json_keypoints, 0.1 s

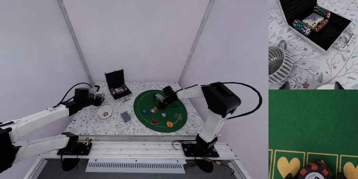R 348 -221 18, 30 34 -89, 75 -66 0, 59. L 314 295 154, 79 -28 -54, -33 -94 0, 57. Camera -162 2 651, 77 2 -64, 1 -100 -1
{"right": {"points": [311.7, -262.3, 125.1, 318.3, -195.0, 18.4, 377.7, -247.7, 18.4]}, "left": {"points": [219.1, 328.5, 219.3, 301.4, 258.8, 153.9, 326.9, 331.8, 154.1]}}

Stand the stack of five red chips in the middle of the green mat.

{"right": {"points": [311.6, -262.2, 138.9, 317.1, -194.6, 32.2, 377.2, -247.9, 31.7]}, "left": {"points": [219.1, 328.3, 219.3, 301.3, 258.6, 153.9, 326.9, 331.7, 154.0]}}
